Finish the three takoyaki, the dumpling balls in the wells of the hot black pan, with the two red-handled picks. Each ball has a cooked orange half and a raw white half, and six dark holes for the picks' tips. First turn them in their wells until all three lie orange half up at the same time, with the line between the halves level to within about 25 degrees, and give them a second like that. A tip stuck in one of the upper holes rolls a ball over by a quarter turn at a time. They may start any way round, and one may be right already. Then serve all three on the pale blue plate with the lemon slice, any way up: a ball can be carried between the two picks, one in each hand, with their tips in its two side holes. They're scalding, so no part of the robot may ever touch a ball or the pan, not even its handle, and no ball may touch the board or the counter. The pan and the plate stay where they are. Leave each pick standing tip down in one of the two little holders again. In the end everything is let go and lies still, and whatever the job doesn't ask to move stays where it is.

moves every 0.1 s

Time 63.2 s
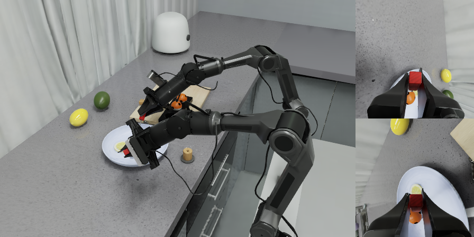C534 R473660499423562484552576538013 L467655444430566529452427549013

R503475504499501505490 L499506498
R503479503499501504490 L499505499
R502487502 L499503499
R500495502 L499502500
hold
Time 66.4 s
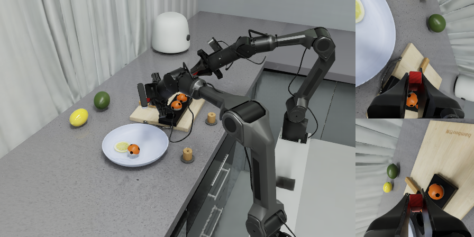C534 R519647550420557520560579514013 L484651508462569561482430569013

R503518510500503496490 L513490516501505499490
R500522508500502495490 L512491514501505499490
R500524508499502495490 L512492514501505499490
R499522506499502495490 L511490510501504499490
R496521503499500495490 L510491507501503499490
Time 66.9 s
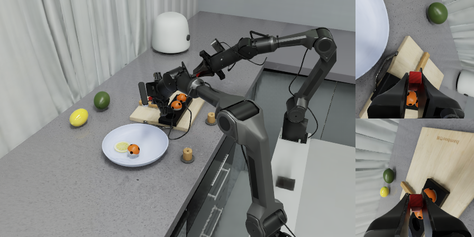C534 R521650553422558523561578512013 L486654513466571562484431571013

R494522501499500495490 L510491504
R493523500500499494490 L510491504501503500490
R492525499499499494490 L510491504
R491528498499499493490 L509492504501503499490
R491528497499498493490 L509491504
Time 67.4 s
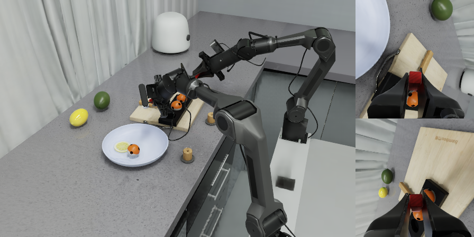C534 R521651554422559523562578511013 L486657514468573561484432572013

R492526497499498493490 L509488503
R493523498499498494490 L509485502
R494521498499499495490 L509483501
R494520498499499495490 L508482501
R494520498499499495490 L508482501
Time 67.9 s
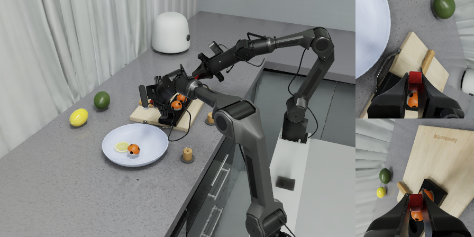C534 R520653553423560522564576511013 L487658515468573561484433572013

R494520498499499495490 L508482501
R495515498500499496490 L507485500
R497509498 L505488499
R499504499 L503492499
L501496499
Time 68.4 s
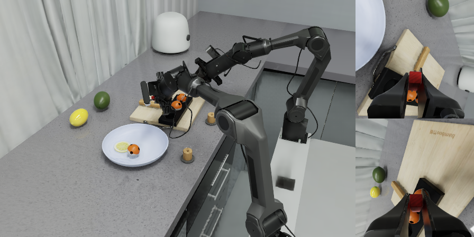C534 R519657553426563521566574512013 L488654515469572562485431571013

hold
hold
hold
R500502500 L500505501499500499490
R500504499500500499490 L499510502498500499490
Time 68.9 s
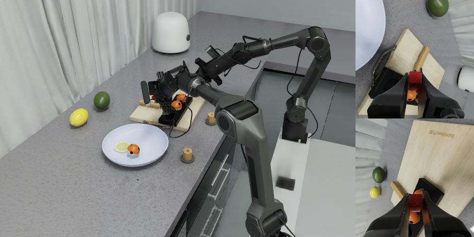C534 R519658553426563521566574512013 L488654515469572563485431571013

R499505499 L499512503
R499504499499500498490 L499514503497500499490
R499504499 L499514504497500498490
R499504499 L499514504497500498490
R498503499500499499490 L498514503
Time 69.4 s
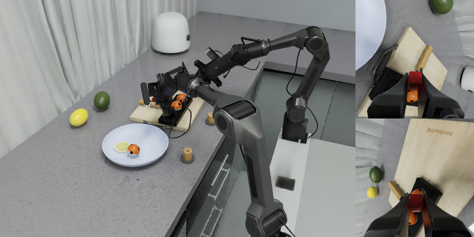C534 R519660553427565521568573512013 L489657516470573561485433573013

R498502498 L499513502
R498502498 L499511502
R498500499 L499509501
L499508501
L498507501
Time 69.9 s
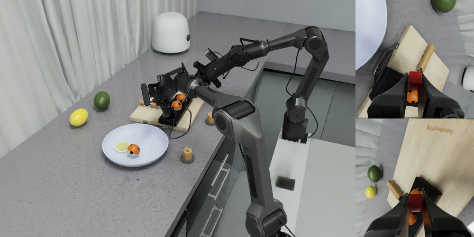C534 R518661552427565520568572512013 L489658517471574561484434573013

L498508500
L498508500
L498506500
L499504500
L499502500
